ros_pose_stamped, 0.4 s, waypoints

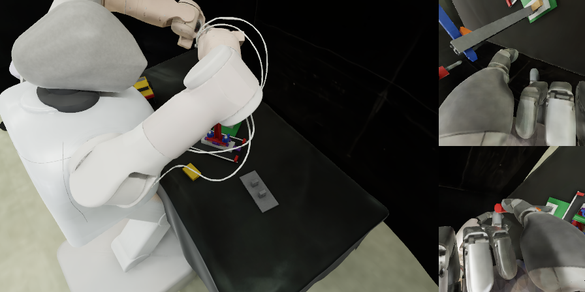R 540 74 344, 86 4 -50, 2 -100 -4, 11, tips -40 -87 195, -39 -104 194, -22 -78 97, -3 -80 91, 16 -85 80. L 554 164 240, -9 -49 -87, 79 50 -36, 40, tips -46 73 197, -45 122 198, -25 78 97, -3 80 93, 15 86 83. Camera -18 -594 950, 36 49 -79, 80 -61 -1
right_pose: {position: {x: 0.5396, y: 0.0735, z: 0.3436}, orientation: {x: -0.867, y: 0.003, z: -0.497, w: 0.024}}
right_gripper: {position: 0.0108}
right_thumb: {thumb_x: -0.0399, thumb_y: -0.0874, thumb_z: 0.1947}
right_index: {index_x: -0.0393, index_y: -0.1044, index_z: 0.1938}
right_middle: {middle_x: -0.0218, middle_y: -0.0783, middle_z: 0.0973}
right_ring: {ring_x: -0.0026, ring_y: -0.0796, ring_z: 0.0907}
right_little: {little_x: 0.0157, little_y: -0.0855, little_z: 0.0802}
left_pose: {position: {x: 0.5543, y: 0.1636, z: 0.2396}, orientation: {x: 0.435, y: 0.863, z: -0.246, w: 0.073}}
left_gripper: {position: 0.0397}
left_thumb: {thumb_x: -0.0463, thumb_y: 0.0731, thumb_z: 0.1969}
left_index: {index_x: -0.0447, index_y: 0.1220, index_z: 0.1975}
left_middle: {middle_x: -0.0246, middle_y: 0.0784, middle_z: 0.0975}
left_ring: {ring_x: -0.0029, ring_y: 0.0801, ring_z: 0.0934}
left_little: {little_x: 0.0150, little_y: 0.0855, little_z: 0.0829}

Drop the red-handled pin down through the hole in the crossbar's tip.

right_pose: {position: {x: 0.5391, y: 0.0732, z: 0.3377}, orientation: {x: -0.869, y: 0.001, z: -0.495, w: 0.024}}
right_gripper: {position: 0.0000}
right_thumb: {thumb_x: -0.0400, thumb_y: -0.0871, thumb_z: 0.1948}
left_pose: {position: {x: 0.5545, y: 0.1636, z: 0.2397}, orientation: {x: 0.435, y: 0.863, z: -0.246, w: 0.073}}
left_gripper: {position: 0.0416}
left_thumb: {thumb_x: -0.0459, thumb_y: 0.0740, thumb_z: 0.1967}
left_index: {index_x: -0.0446, index_y: 0.1216, index_z: 0.1974}
left_middle: {middle_x: -0.0247, middle_y: 0.0784, middle_z: 0.0974}
